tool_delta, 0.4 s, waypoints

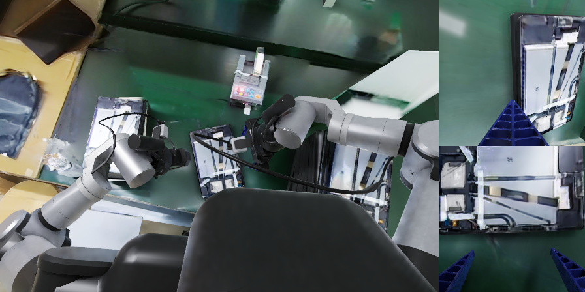R 89 830 187, -40 91 -8, -21 -1 98, 103. L -112 831 150, 34 92 19, 91 -38 18, 0. Camera 895, 0 97 24, 100 0 0

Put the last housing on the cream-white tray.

R494501521501499499501 L495497523500499501500
